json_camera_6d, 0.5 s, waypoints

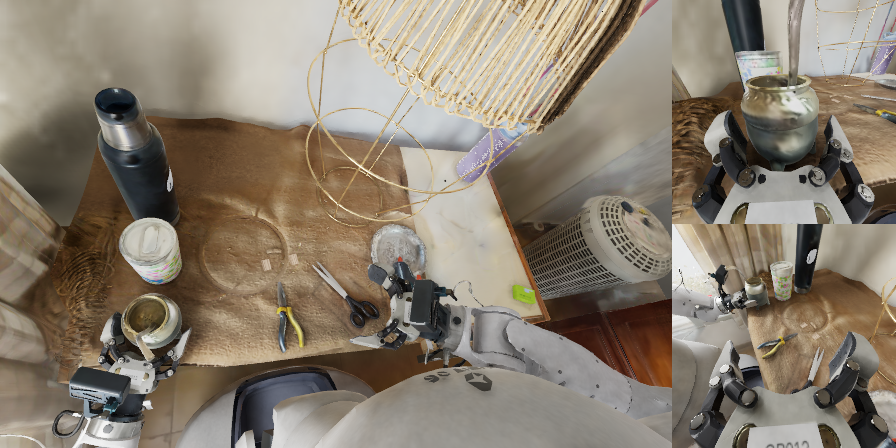R 34 131 571, -96 -27 6, 26 -82 51, 125. L -309 163 572, 23 -93 28, 94 29 17, 111. Camera 701, 29 -44 -85
{"right": {"position": [0.034, 0.131, 0.571], "rotation": [0.089, -0.505, -0.858, 0.258, -0.821, 0.510], "gripper": 0.125}, "left": {"position": [-0.309, 0.163, 0.572], "rotation": [0.237, -0.229, -0.944, 0.943, 0.286, 0.168], "gripper": 0.111}}

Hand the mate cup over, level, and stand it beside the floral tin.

{"right": {"position": [0.034, 0.131, 0.571], "rotation": [0.088, -0.506, -0.858, 0.258, -0.820, 0.510], "gripper": 0.126}, "left": {"position": [-0.313, 0.192, 0.557], "rotation": [0.238, -0.229, -0.944, 0.943, 0.287, 0.168], "gripper": 0.112}}
